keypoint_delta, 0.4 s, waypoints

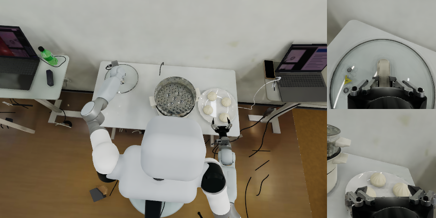R 414 1190 375, 9 34 94, 97 -24 -1, 90. L -343 1301 779, -18 87 47, 94 0 35, 22. Camera 1359, 1 94 35, 100 -1 0

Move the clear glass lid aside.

R472467521548508490453538490 L503487496525500509473500489
